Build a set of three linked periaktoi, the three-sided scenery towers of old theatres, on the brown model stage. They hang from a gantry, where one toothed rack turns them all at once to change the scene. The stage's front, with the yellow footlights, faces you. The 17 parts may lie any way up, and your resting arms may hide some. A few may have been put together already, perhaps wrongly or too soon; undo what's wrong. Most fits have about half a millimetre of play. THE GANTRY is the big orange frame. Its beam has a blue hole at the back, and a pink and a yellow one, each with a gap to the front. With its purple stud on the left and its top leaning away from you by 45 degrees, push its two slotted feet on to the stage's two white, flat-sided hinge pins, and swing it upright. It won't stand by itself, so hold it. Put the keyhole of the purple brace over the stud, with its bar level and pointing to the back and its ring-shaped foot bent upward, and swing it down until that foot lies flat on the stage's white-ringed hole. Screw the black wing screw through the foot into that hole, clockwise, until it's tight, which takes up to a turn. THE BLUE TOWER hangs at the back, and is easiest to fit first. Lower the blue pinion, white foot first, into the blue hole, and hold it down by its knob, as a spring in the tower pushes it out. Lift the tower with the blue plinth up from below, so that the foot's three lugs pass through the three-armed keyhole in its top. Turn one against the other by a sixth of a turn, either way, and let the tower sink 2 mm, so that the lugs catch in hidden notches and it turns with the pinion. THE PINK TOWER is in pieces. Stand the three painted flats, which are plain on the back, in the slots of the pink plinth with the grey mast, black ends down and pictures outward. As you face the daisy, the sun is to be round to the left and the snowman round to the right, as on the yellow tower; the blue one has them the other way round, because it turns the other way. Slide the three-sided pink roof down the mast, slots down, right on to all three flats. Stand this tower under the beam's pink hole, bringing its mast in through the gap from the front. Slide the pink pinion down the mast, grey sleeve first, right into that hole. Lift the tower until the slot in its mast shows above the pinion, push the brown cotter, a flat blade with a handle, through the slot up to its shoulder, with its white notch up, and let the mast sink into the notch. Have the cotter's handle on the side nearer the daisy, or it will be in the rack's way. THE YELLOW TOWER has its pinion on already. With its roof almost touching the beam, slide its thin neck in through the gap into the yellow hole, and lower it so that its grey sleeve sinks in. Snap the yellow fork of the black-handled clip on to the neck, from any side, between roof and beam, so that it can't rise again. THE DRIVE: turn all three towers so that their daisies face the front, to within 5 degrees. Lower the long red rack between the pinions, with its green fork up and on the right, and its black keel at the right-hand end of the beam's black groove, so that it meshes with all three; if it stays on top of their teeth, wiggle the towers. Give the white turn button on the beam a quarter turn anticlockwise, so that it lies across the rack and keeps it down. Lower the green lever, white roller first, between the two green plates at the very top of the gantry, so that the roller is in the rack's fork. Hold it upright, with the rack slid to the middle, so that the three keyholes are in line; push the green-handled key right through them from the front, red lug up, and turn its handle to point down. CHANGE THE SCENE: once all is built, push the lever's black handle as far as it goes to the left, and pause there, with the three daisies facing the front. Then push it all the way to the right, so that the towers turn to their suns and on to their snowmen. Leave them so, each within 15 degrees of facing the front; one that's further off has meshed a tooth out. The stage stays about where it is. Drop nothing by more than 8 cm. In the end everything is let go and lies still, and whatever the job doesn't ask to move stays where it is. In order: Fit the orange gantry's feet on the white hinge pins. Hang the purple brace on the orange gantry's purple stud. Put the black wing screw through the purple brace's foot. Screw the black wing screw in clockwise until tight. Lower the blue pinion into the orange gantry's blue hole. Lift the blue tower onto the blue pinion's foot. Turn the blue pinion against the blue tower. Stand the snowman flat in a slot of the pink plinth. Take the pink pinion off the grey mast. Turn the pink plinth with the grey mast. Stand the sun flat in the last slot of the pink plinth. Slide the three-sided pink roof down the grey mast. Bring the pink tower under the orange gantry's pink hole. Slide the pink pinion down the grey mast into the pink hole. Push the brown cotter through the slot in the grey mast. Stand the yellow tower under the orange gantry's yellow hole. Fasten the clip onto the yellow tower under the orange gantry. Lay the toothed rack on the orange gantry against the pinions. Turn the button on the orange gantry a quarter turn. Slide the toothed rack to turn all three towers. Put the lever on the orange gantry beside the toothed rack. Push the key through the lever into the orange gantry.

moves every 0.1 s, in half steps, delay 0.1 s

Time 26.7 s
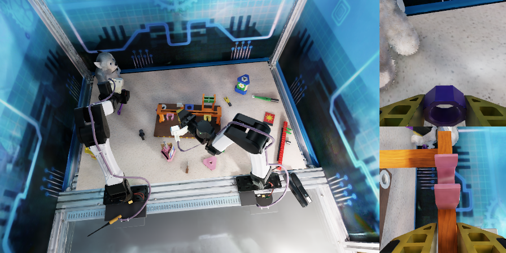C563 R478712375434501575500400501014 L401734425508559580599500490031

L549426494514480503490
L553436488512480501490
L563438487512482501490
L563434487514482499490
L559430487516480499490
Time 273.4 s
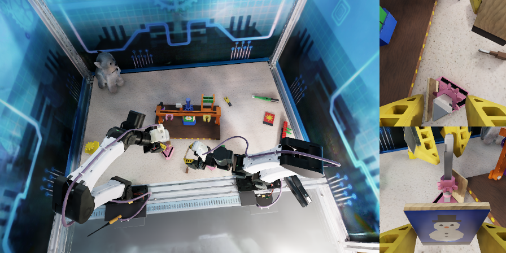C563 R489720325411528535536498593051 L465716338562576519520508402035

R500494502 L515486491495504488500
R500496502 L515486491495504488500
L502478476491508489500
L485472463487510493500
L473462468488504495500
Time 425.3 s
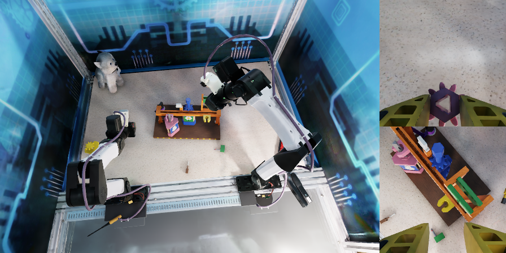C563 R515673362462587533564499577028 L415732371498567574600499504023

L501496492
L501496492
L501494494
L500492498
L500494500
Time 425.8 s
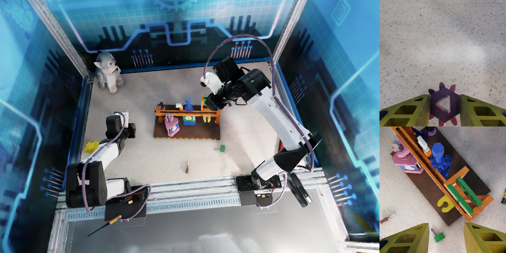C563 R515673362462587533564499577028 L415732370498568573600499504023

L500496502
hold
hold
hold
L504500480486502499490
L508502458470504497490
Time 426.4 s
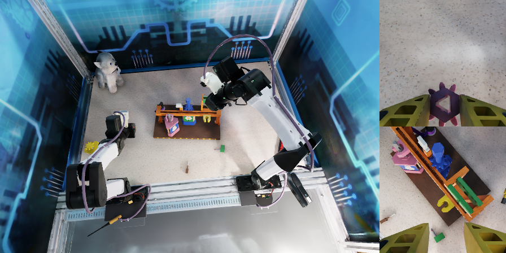C563 R515673362462587533564499577028 L415732370498569573600498504023

L518458471474510500490
L529424488484516501490
L552402500494528501490
L568400504500538504490
L588416499499546506490
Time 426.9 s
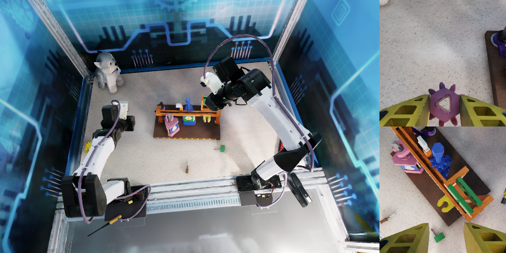C563 R515673362462587533564499577028 L420714371504570571600498496023

L600424499499550506490
L599446492497548506490
L589464492495546508490
L571490492491538507490
L571500492489538507490
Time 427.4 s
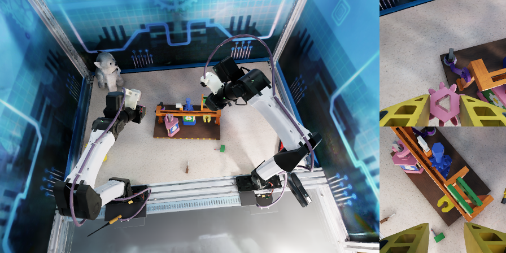C563 R515673362462587533564499577028 L439695373524565572595500468023

L577498490491538507490
L573496492495536508490
L575494490497536506490
L573496492497536506490
L571498494497534506490
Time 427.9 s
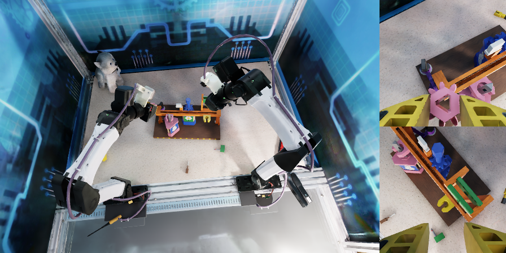C563 R515673362462587533564499577028 L454689371538566565585502448023

L565502495499530506490
L555510495497524506490
L547514496498520504490
L538516499498516504490
L528516502498512504490
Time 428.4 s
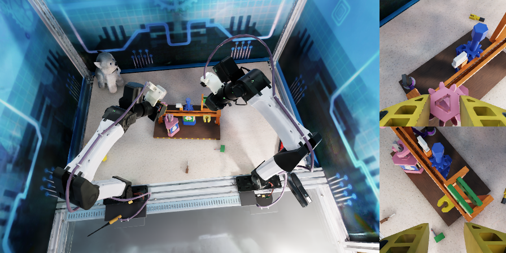C563 R515673362462587533564499577028 L465686370547565559576503435023

L522522504498510504490
L518526504498510504490
L516532501497510506490
L516536501496510506490
L516542499496510506490
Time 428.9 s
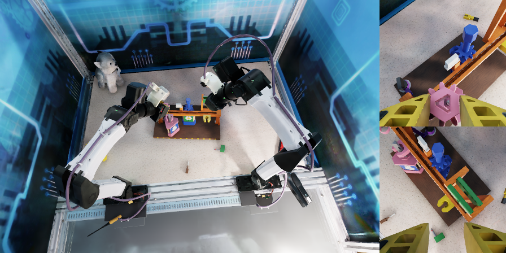C563 R515673362462587533564499577028 L468686369549565557574503433023

L514542501496508506490
L512540501496506506490
L510540503496506504490
L508540505496504504490
L508540505496504504490
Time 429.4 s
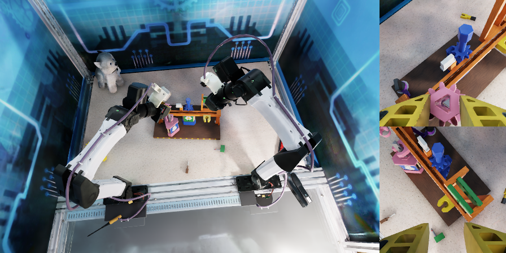C563 R515673362462587533564499577028 L469687368550566556573504431023

L508540505496504504490
L506532504496504504490
L506516504
L504502504
hold
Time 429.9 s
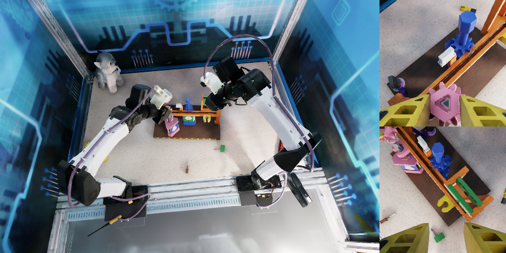C563 R515673362462587533564499577028 L470692369550568554572503430023

hold
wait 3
L498506496
L498508496
L499510494
L499506494
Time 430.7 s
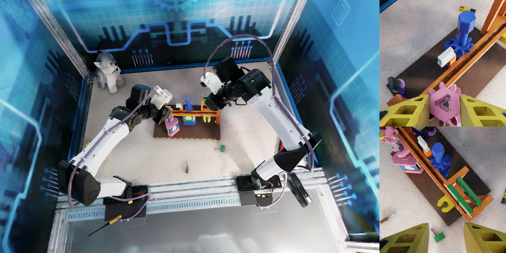C563 R515673362462587533564499577028 L470693369550568554571503430023

hold
L500494498
L500490500
L500490500
L498492498
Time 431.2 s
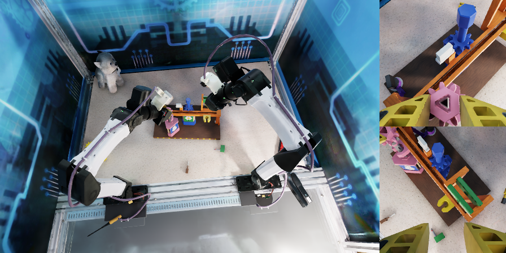C563 R515673362462587533564499577028 L470694368550569553571503430023

L498492498
L498492498
L498492498
L498494498
L498494500
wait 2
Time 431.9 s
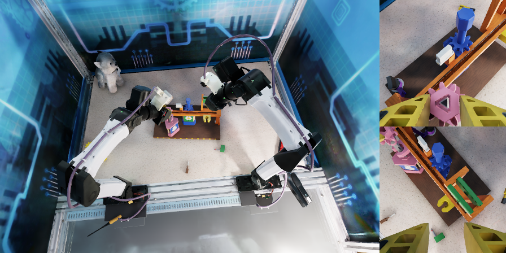C563 R515673362462587533564499577028 L470693368550568554571503430023

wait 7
L500502500
L500504500
L500506502
L500508502
L500510502
L500510502
L500510502
L500510502
L500510502
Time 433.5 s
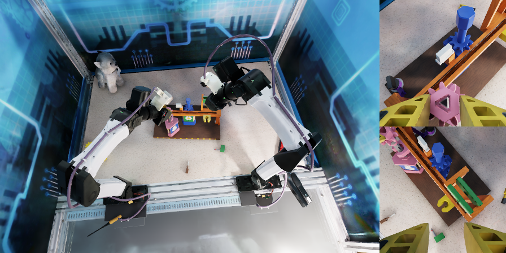C563 R515673362462587533564499577028 L470694368550568554571503430023

L500508502
L500504502
L500504502
L500504502
L500504502
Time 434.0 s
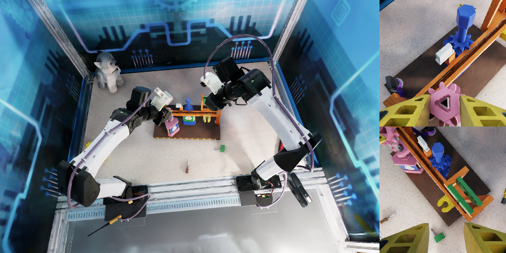C563 R515673362462587533564499577028 L470694368550568554571503430023

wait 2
L500506500
L500508500
L500510500
L500508502
L500508502
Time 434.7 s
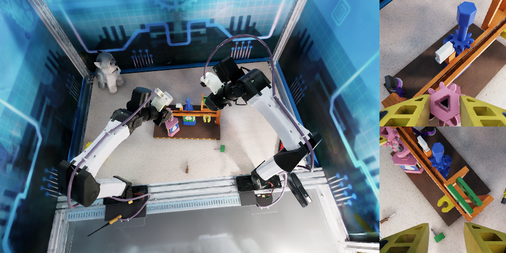C563 R515673362462587533564499577028 L470695368550568554571503430023

L500510502
L500508502
L500506500
hold
hold
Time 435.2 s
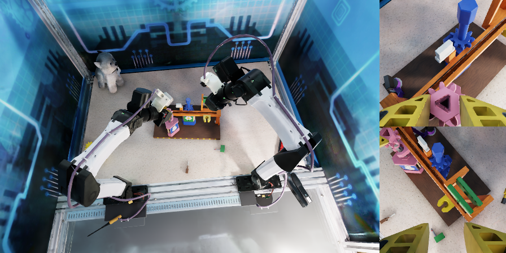C563 R515673362462587533564499577028 L470697368550568554571503430023

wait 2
L500506502
L500510502
L500514502
L500514502
L500514504
L500516504
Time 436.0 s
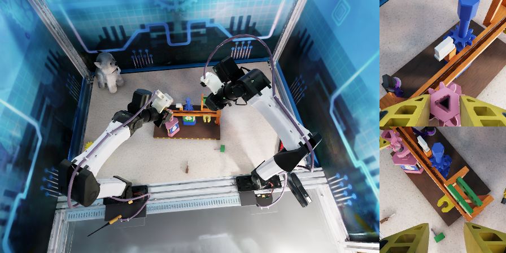C563 R515673362462587533564499577028 L470698368550568554571503430023

L500512504
L500508504
L500506504
L500506504
L500506504
L500506502
L500506502
L500506502
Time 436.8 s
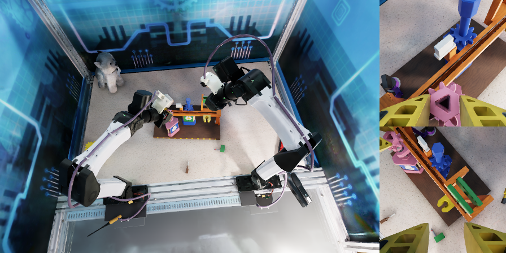C563 R515673362462587533564499577028 L470699368550567554571503430023

L498504502
L500502500
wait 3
L498502500
L500504500
L500506500
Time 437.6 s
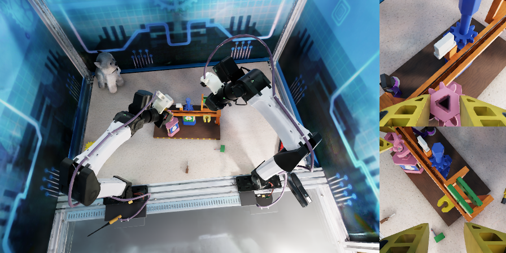C563 R515673362462587533564499577028 L470700369550568554571503430023

L500504500
L500504502
L500504502
L500504502
L500504500
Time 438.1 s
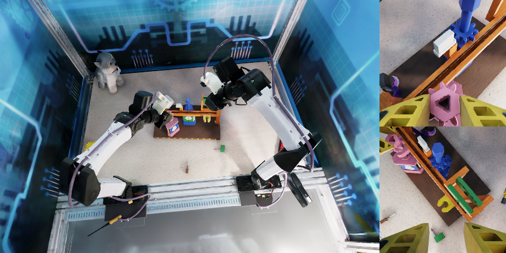C563 R515673362462587533564499577028 L470701369550568554571503430023

L502504500
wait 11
L500506500
L500512500
L500514500
L500518500
L500522500
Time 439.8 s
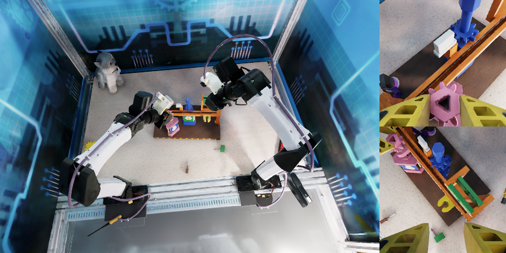C563 R515673362462587533564499577028 L470702369550567554571504430023

L500526500
L500530500
L502534500
L502534498
L500534500496502504490
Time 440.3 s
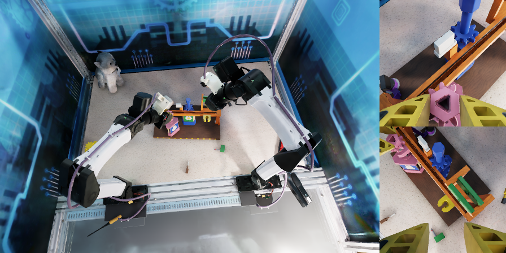C563 R515673362462587533564499577028 L470701369551565556572504430023

L500534500496502506490
L500534500494502505490
L500534500494502505490
L498534500494502505490
L498534500494502505490
L500534500494502505490
L500534498494502505490
L500534498494502505490
L498534500494502505490
L498534500494502505490
L500534500494502505490
L500534498494502505490
L498526500494502505490
L496520500494502505490
L496512500494502505490
L496506500494502505490
L496506500494502505490
L496506500494502505490
L496506500494502505490
L496506500494502505490
L496506500494502505490
L496506500494502505490
L496506500494502505490
L496506500494502505490
L496506500494502505490
L496506500494502505490
L496506500494502505490
L496506500494502505490
L496506500494502505490
L496506500494502505490
L496506500494502505490
L496506500494502505490
L496506500494502505490
L496506500494502505490
L496506498494502505490
L496506500494502505490
L496506500494502505490
L496506500494502505490
L496506498494502505490
L496506500494502505490
L496506500494502505490
L496506500494502505490
L496506500494502505490
L496506498494502505490
L496506500494502505490
L496506500494502505490
L498502498494502503490
L498498498494500501490
L498496500494500501490
L498492504494500501490
L498492504494500501490
L498492504494500501490
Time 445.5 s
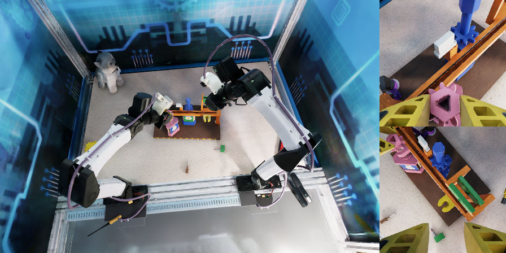C563 R515673362462587533564499577028 L470701369551565556572503430023

L498492502
L498492502
L498492502
L498492502
L498492502
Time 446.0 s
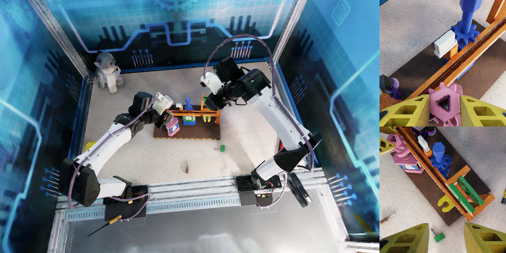C563 R515673362462587533564499577028 L470702369551566555572503430023

L498488502
L498488500
L498488500
L498488500
L500488500
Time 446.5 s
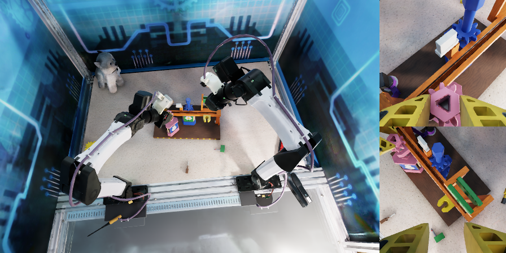C563 R515673362462587533564499577028 L470702369551568553572501430023

L500490502
L500490502
L500490502
L500492502
L500494500
L500494500
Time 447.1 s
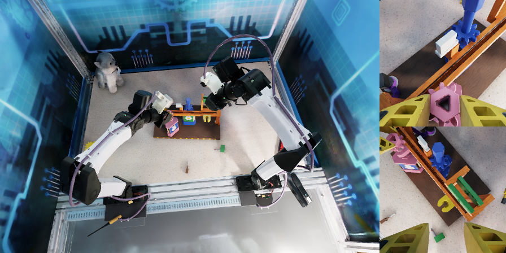C563 R515673362462587533564499577028 L470702369551568553572501430023

L500494500
L500494500
L500494500
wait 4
L500504500
L502506500
L502508500
L502510500
L502512500
L502514500
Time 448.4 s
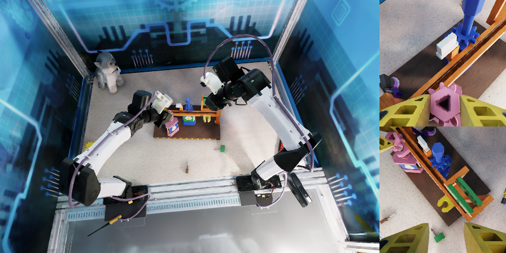C563 R515673362462587533564499577028 L470701369551567554572502430023

L500518498
L500522498
L500522498
L500522496
L500522496
L500522496
L500522496
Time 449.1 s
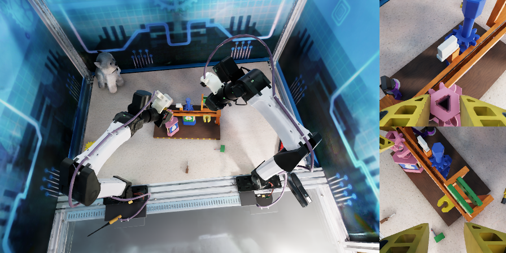C563 R515673362462587533564499577028 L470700370552566555572502430023

L500522496
L500522496
L498520496494500501490
L498520496494500503490
L498520496494500503490
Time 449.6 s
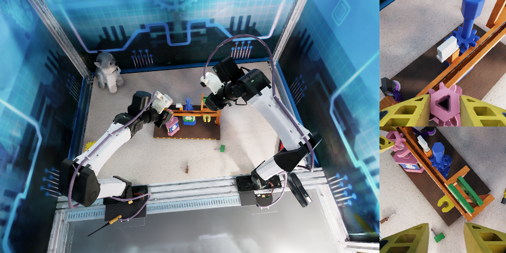C563 R515673362462587533564499577028 L470700370552564556571503430023

L498520496494500503490
L496520498494500503490
L496520498494500503490
L498520496494500503490
L498520496494500503490
L498520496494500503490
L496516496494500503490
L496514496494500503490
L496510496494500503490
L497508494494500503490
L497508494494500503490
L497508494494500503490
L497508494494500503490
L497508494494500503490
L497508494494500503490
L497508494494500503490
L497508494494500503490
L498504496
L498504496
L498504496
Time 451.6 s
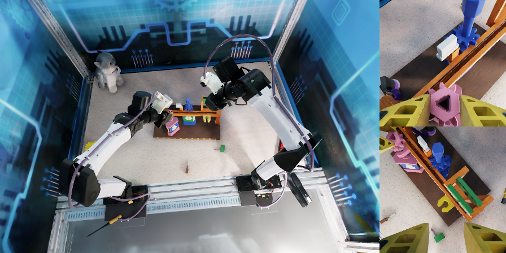C563 R515673362462587533564499577028 L470701369552565555571502430023

L498504498
L498504498
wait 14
L500502498
hold
L500502496
L498504498
L498504498
L498504496
L498504496
L498504496
L498504498
L498504496
L498504496
L498504496
L498504498
L498504498
L498504496
L500504496
